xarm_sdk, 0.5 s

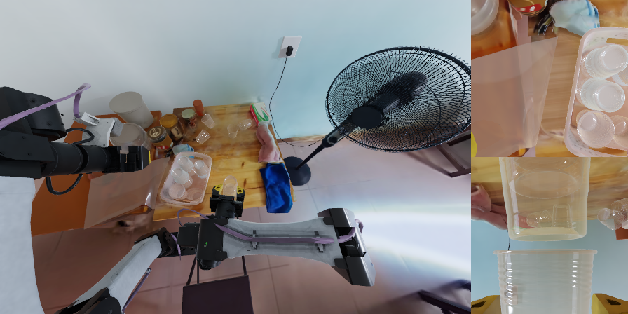R 168 71 161, 84 -16 -52, 19 98 0, 51. L 238 363 288, 46 -1 -89, -1 -100 1, 94. Camera 46 73 638, 46 -6 -89, -6 -100 3
right.set_servo_cartesian([168.1, 71.2, 161.3, 179.8, 58.9, 169.1])
right.set_gripper_position(459)
left.set_servo_cartesian([238.4, 362.9, 287.8, 179.3, -27.4, 0.0])
left.set_gripper_position(843)

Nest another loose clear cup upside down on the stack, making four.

right.set_servo_cartesian([163.4, 70.4, 160.4, 177.4, 56.8, 167.0])
right.set_gripper_position(418)
left.set_servo_cartesian([238.7, 362.9, 287.6, 179.3, -27.4, 0.0])
left.set_gripper_position(846)
